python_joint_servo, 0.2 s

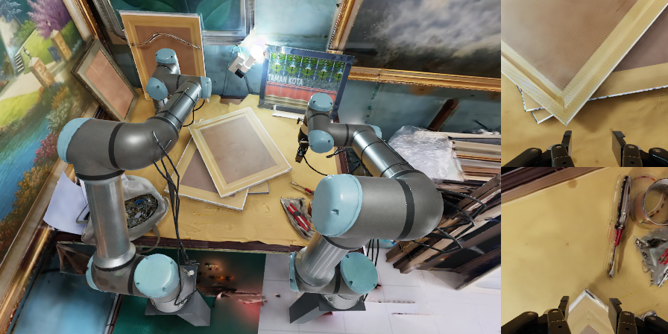R joints 85 -87 115 -120 -88 -69, 488 -196 153, 4 4 -100, -90 43 -2, 48. L joints 81 -60 76 -108 -90 -73, 711 329 163, 2 1 -100, -90 43 -2, 48. Camera -198 49 1053, 57 -3 -82, -2 -100 2
right.servo_j([1.491, -1.524, 2.007, -2.094, -1.528, -1.204])
right.gripper.move(0.048)
left.servo_j([1.421, -1.039, 1.325, -1.881, -1.562, -1.274])
left.gripper.move(0.048)

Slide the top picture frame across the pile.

right.servo_j([1.544, -1.366, 2.033, -2.245, -1.554, -1.251])
left.servo_j([1.436, -0.852, 1.225, -1.939, -1.590, -1.359])
